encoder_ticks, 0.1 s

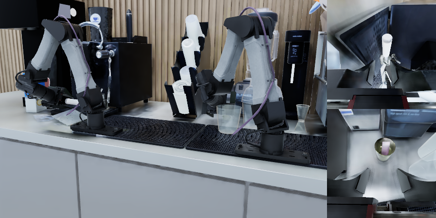R joints 49 108 43 27 50 27, 350 -92 36, 91 -13 -39, -11 -99 6, 86. L joints 85 111 59 -26 64 -11, 184 601 64, 90 0 -44, 44 -3 90, 47. Camera -831 -329 306, 90 39 -21, 40 -92 0
2604,3273,2537,2358,2621,2352,86,3012,3315,2716,1756,2771,1921,47

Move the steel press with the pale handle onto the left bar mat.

2601,3279,2545,2385,2636,2360,87,2992,3326,2697,1772,2801,1886,46
